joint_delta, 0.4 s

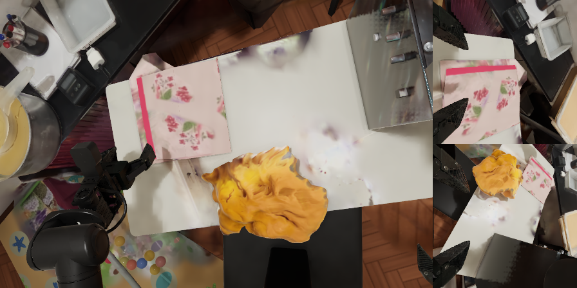R joints 77 -33 -37 -161 -24 46 26, 160 -257 293, 39 38 -84, 61 -79 -7, 95. L joints 32 17 22 -122 20 55 -4, 303 413 132, 57 8 -82, 10 -99 -3, 95. Camera 302 -14 884, 0 24 -97, -1 -97 -24

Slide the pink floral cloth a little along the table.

R475466538492498538476500 L495515487536529481530500
